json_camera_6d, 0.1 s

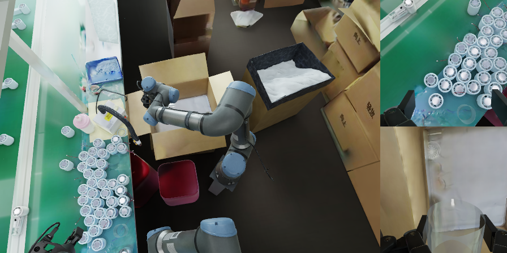R -148 -110 1417, 20 35 91, -13 -91 38, 63. L -463 433 848, -39 7 92, 59 -75 30, 87. Camera 1359, 0 -38 -92
{"right": {"position": [-0.148, -0.110, 1.417], "rotation": [-0.971, 0.198, 0.137, -0.132, -0.914, 0.383], "gripper": 0.063}, "left": {"position": [-0.463, 0.433, 0.848], "rotation": [-0.710, -0.657, -0.252, 0.587, -0.750, 0.304], "gripper": 0.087}}

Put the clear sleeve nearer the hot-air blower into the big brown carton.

{"right": {"position": [-0.152, -0.164, 1.468], "rotation": [-0.970, 0.199, 0.137, -0.134, -0.914, 0.382], "gripper": 0.023}, "left": {"position": [-0.463, 0.433, 0.848], "rotation": [-0.710, -0.658, -0.252, 0.587, -0.750, 0.305], "gripper": 0.087}}
